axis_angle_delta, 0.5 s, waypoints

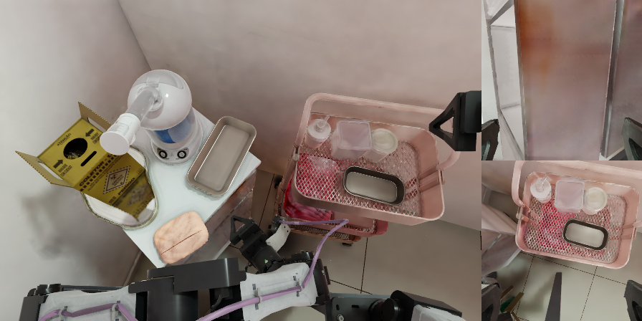R 272 -350 509, 44 2 -90, 2 -100 -1, 90. L 175 -30 161, 68 49 -55, -35 -45 -82, 90. Camera 83 -38 812, 40 3 -92, 3 -100 -2

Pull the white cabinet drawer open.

left position: 1.1 1.5 -1.0; rotation: 0.94 -0.26 0.21 7.2
